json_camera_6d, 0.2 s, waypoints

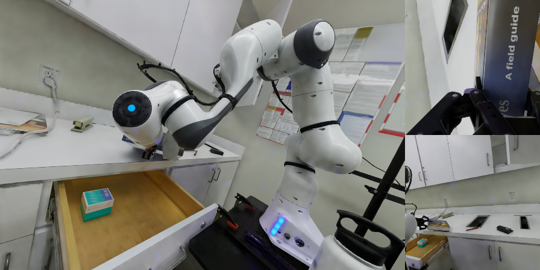R -198 41 569, -20 25 95, -23 93 -30, 44. Camera 250, 31 -94 -12
{"arm": {"position": [-0.198, 0.041, 0.569], "rotation": [0.952, 0.277, 0.128, -0.229, 0.927, -0.296], "gripper": 0.044}}

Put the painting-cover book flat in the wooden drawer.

{"arm": {"position": [-0.186, -0.004, 0.524], "rotation": [0.950, 0.312, 0.002, -0.293, 0.895, -0.335], "gripper": 0.004}}
